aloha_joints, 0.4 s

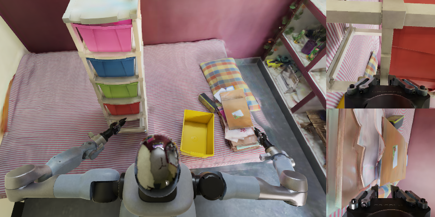R joints -132 4 49 63 -19 26 44, 419 -699 142, 92 11 -37, 34 22 91, 26. L joints 45 -2 29 -114 -158 9 32, 452 218 237, 75 -64 -13, 18 2 98, 17. Camera -111 -1 1313, 52 -3 -86, -1 -100 2
[0.783, -0.029, 0.509, -1.982, -2.764, 0.166, 0.567, 0.16, -2.300, 0.065, 0.850, 1.092, -0.340, 0.452, 0.761, 0.25]

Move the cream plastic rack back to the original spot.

[0.842, -0.076, 0.563, -1.952, -2.643, 0.095, 0.719, 0.00, -2.300, 0.065, 0.850, 1.092, -0.340, 0.452, 0.761, 0.25]
